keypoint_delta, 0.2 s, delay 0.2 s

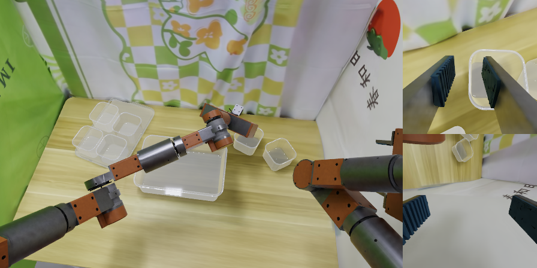R 373 575 275, 6 83 56, 9 -56 82, 88. L 124 859 571, 34 81 47, 86 -6 -51, 30. Camera 953, 0 85 52, 100 0 0

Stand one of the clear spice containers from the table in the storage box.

R500500500500500500500500500 L503517498493502503501501498
